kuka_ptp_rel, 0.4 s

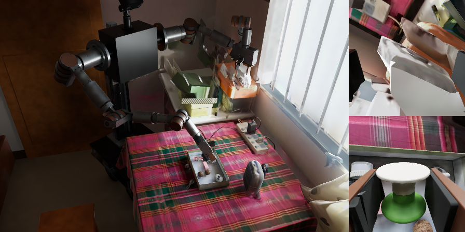R joints -39 91 72 -50 21 65 -36, 682 -43 87, 45 34 -83, 83 -51 24, 35. L joints -153 -54 124 -105 -75 131 24, 478 427 344, 0 2 -100, -100 -3 0, 72. Camera 1400 -949 1117, -61 55 -56, 67 74 0

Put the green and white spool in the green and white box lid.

R: PTP_REL {A1 0.69, A2 0.59, A3 0.30, A4 3.93, A5 -0.03, A6 -2.71, A7 -1.24}
R: GRIP(30.8)
